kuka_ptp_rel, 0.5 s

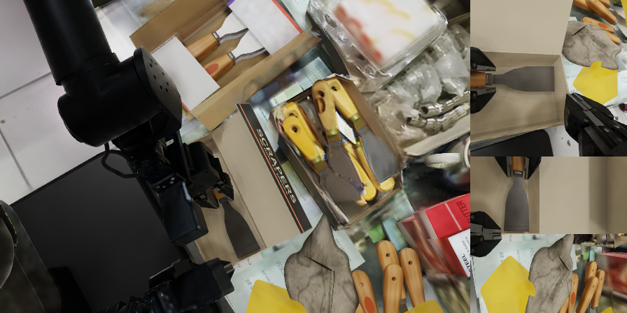R joints 43 -21 26 -130 -30 30 -46, 206 -135 54, 64 -5 -77, -9 -100 -1, 2. L joints -48 31 -103 -117 23 55 3, 266 -29 33, 25 -45 -86, -94 11 -33, 21. Camera 239 -122 951, 9 14 -99, 85 -52 0

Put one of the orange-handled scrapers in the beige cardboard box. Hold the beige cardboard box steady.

R: GRIP(0.0)
L: PTP_REL {A1 -0.02, A2 0.01, A3 -0.06, A4 0.21, A5 -0.06, A6 -0.27, A7 -0.14}
L: GRIP(36.7)
